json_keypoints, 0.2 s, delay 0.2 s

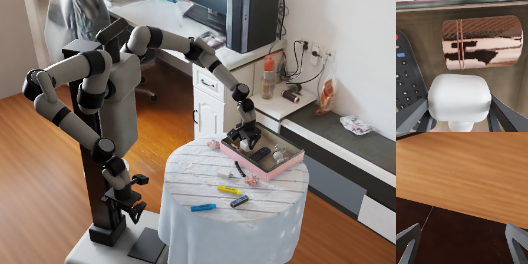R 247 -453 179, -1 0 -100, 98 -22 -1, 89. L 477 246 46, -1 0 -100, -84 55 1, 54. Camera 846 -1387 1249, -29 77 -56, 94 35 0
{"right": {"points": [249.0, -452.6, 299.1, 194.1, -440.8, 179.8, 300.7, -464.7, 178.5]}, "left": {"points": [477.8, 245.7, 165.9, 446.3, 266.2, 46.1, 508.0, 225.8, 45.7]}}

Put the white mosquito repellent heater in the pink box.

{"right": {"points": [249.3, -452.7, 299.2, 194.1, -440.9, 180.0, 300.7, -464.8, 178.4]}, "left": {"points": [478.6, 243.6, 154.1, 451.9, 260.9, 34.2, 504.1, 225.8, 34.0]}}
